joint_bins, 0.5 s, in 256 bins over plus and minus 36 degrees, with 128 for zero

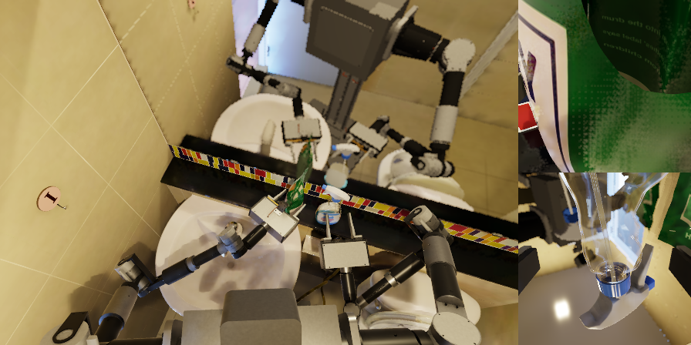R joints -37 68 -44 -114 119 -122 113, 393 -276 160, 98 4 21, -4 100 1, 69. L joints 45 87 150 97 -6 -47 145, 488 -134 112, 70 -67 -25, -69 -72 -1, 82. Camera 29 -2 1153, 49 -1 -87, -4 -100 -1

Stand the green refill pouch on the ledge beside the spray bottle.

128 128 128 128 128 128 128 210 143 108 120 175 125 106 135 255
